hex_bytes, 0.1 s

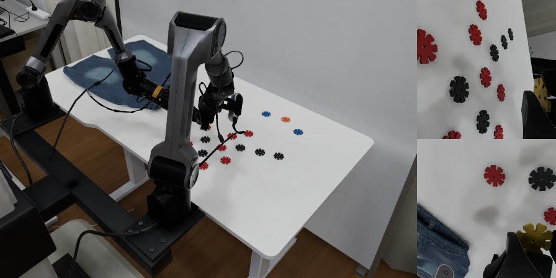R -19 690 901, -26 86 45, -16 42 -89, 31. L -37 695 907, 87 41 -29, 25 -86 -45, 20. Camera 794, 0 66 76, 100 0 0

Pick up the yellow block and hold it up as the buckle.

800800800800800800FFF800800800800800800D4F
